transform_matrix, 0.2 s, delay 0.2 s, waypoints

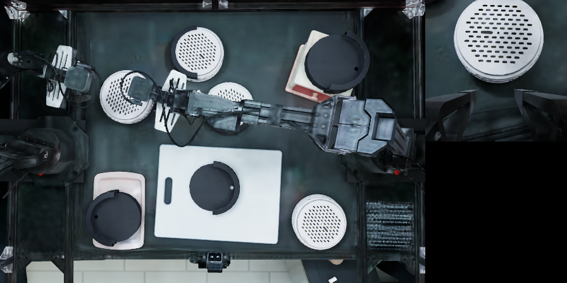R 138 156 74, 16 55 -82, -96 29 0, 5. L 179 343 77, -7 -40 -92, -98 22 -2, 49. Camera 2 -5 867, 3 1 -100, 0 -100 -1
right matrix: -0.239 -0.957 0.163 0.138 -0.782 0.289 0.552 0.156 -0.576 0.005 -0.818 0.074; gripper: 0.005
left matrix: -0.210 -0.975 -0.068 0.179 -0.891 0.220 -0.397 0.343 0.402 -0.022 -0.915 0.077; gripper: 0.049

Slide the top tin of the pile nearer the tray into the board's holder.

right matrix: -0.244 -0.955 0.165 0.138 -0.788 0.295 0.540 0.156 -0.565 0.002 -0.825 0.048; gripper: 0.004
left matrix: -0.196 -0.978 -0.078 0.177 -0.892 0.211 -0.401 0.337 0.408 -0.009 -0.913 0.053; gripper: 0.050
